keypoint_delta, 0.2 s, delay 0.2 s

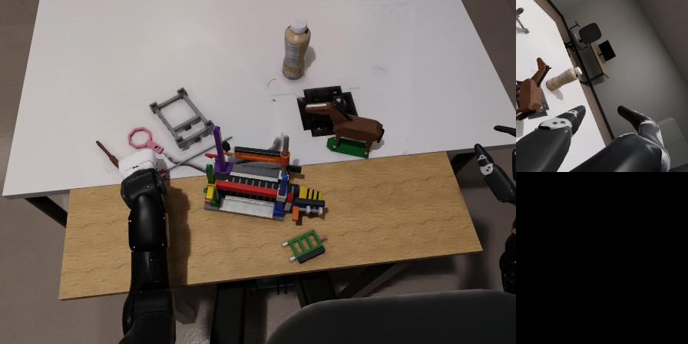R 381 556 339, -59 1 81, 37 -89 28, 34, tips -1 89 172, -2 142 179, -14 100 120, -32 100 120, -50 102 118. L -243 856 420, 18 98 13, -54 -1 84, 30, tips -1 98 165, -5 145 174, 7 102 116, 26 106 115, 44 111 111. Camera 872, 0 90 45, 100 0 0

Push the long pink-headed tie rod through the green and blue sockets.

R500500500499504499502496501t500500500i500500500r500500500 L504510501519499474486499525t500508496i501492498
